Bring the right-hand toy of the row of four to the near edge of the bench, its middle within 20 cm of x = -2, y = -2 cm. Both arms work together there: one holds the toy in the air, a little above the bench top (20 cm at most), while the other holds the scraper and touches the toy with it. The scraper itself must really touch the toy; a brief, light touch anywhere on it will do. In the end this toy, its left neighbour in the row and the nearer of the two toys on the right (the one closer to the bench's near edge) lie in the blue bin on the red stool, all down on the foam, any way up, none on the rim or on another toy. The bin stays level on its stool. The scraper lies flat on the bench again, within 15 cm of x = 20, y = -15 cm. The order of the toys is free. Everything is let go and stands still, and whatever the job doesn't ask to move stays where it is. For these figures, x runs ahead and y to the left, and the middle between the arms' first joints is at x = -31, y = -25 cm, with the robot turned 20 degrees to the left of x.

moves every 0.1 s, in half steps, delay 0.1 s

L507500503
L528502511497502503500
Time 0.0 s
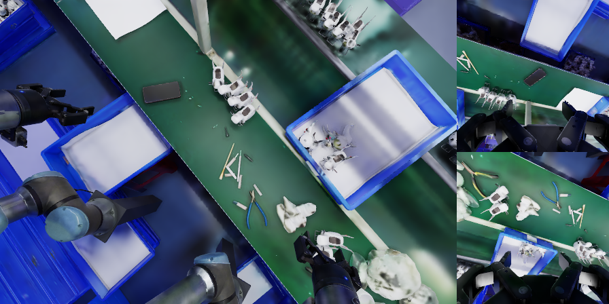C582 R561660217523589540414499551088 L402657310525587542415498553088

L561506521492506503500
L593514531489510507500
L623524538486512508500
L651536542483514511500
L674552543481514512500
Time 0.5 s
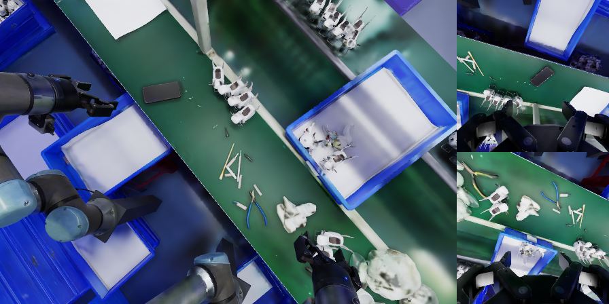C582 R561660217523589540414499551088 L420660316523591534418499558088

L691572538480514514500
L703592530479516516500
L706610520478516517500
L704628509478516517500
L694642496481514516500
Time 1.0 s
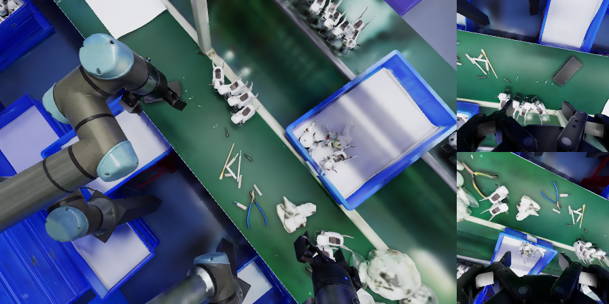C582 R561660217523589540414499551088 L464679323515598516426500567088

L679648484483514517500
L660648477485512516500
L636638474486510514500
L606622474489508511500
L578594476492506510500
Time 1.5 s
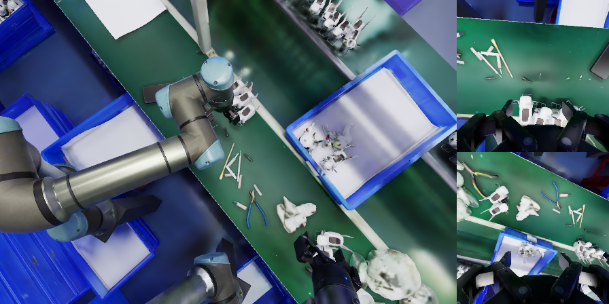C582 R561660217523589540414499551088 L500712319503600503433500574088

L547560484496504505500
L522526493
L505506498
hold
hold
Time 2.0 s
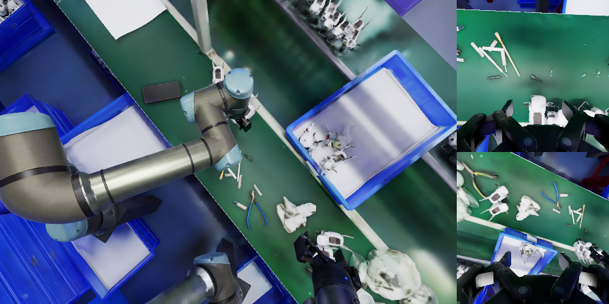C582 R561660217523589540414499551088 L508722317500600500435500576088

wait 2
L499514504499502502485
L498524506499506502485
L496534509500508500486
L497522507
L495524509500504500487
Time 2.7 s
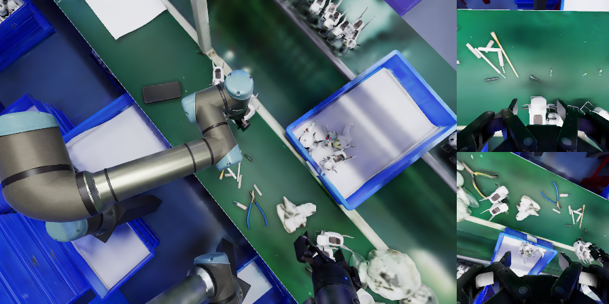C582 R561660217523589540414499551088 L508726317500600500437500578073

L495526509499504502487
L495530509499506502487
L498530506
L499532504
L499536502
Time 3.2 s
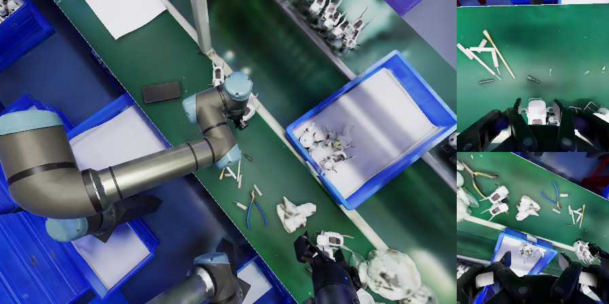C582 R561660217523589540414499551088 L508731319499600500440500580060

L497536501
L497534501
L499522502
L501518503
L504516506
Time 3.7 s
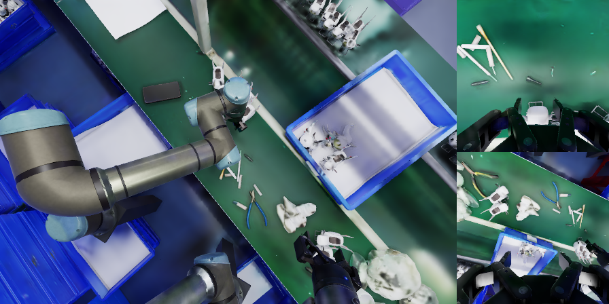C582 R561660217523589540414499551088 L507738319499600500440500580060

L504514506
L502508505
L503502503501500498460
L501500503500500500460
L501500503500500500460
